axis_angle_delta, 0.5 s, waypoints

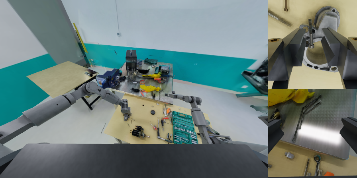R 745 -441 223, 74 1 -67, -1 -100 -2, 74. L 525 88 68, 8 -1 -100, 0 100 -1, 23. Base. Camera 105 1 959, 71 1 -71, 0 -100 -1

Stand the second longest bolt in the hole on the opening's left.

right position: 0.0 0.0 0.0; rotation: -0.17 -0.44 -0.88 0.1
left position: -0.4 -0.4 -0.1; rotation: 0.40 0.81 0.44 2.1; gripper: 2.4
base: 0.0 0.0 0.0
